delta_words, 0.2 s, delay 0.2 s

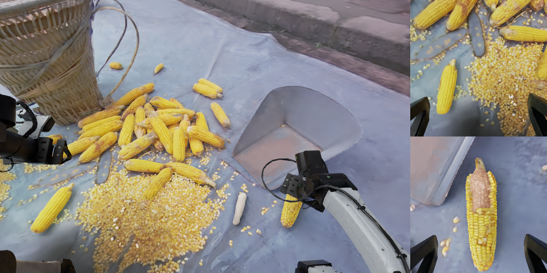R 338 659 374, 22 88 42, 86 3 -52, 87. L -437 492 391, -1 88 47, 100 1 2, 98. Camera 798, 1 72 70, 100 -2 0

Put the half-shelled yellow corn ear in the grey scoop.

R right 5 down 72 away 1 tipnear 4 ccw 1 open 1 L right 0
